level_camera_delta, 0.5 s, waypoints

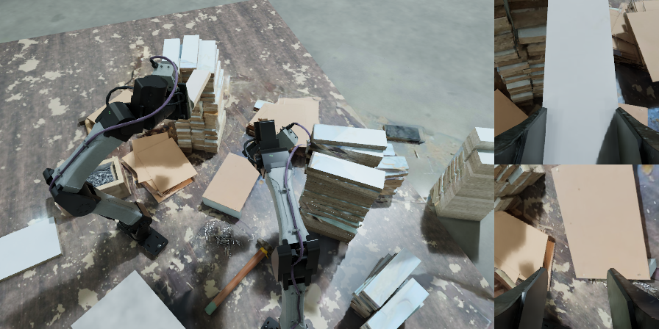R 32 828 627, -2 72 69, 66 53 -54, 46. L -185 672 715, 31 32 90, 95 -13 -28, 51. Camera 1103, 1 81 59, 100 -1 0

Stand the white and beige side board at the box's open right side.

R488495512496510517504 L580558411469525452458
